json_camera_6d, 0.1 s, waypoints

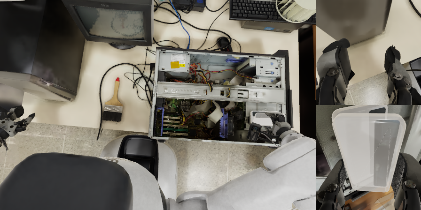R 485 63 828, 3 -40 92, 4 -92 -40, 65. L -566 33 819, 36 -64 68, 90 44 -7, 45. Camera 1025, 1 -13 -99
{"right": {"position": [0.485, 0.063, 0.828], "rotation": [-0.999, -0.047, 0.013, 0.038, -0.916, -0.399], "gripper": 0.065}, "left": {"position": [-0.566, 0.033, 0.819], "rotation": [0.256, -0.633, -0.731, 0.895, 0.440, -0.067], "gripper": 0.045}}

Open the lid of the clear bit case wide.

{"right": {"position": [0.484, 0.073, 0.824], "rotation": [-0.998, -0.058, 0.006, 0.043, -0.799, -0.600], "gripper": 0.061}, "left": {"position": [-0.566, 0.033, 0.819], "rotation": [0.249, -0.638, -0.729, 0.897, 0.435, -0.074], "gripper": 0.045}}
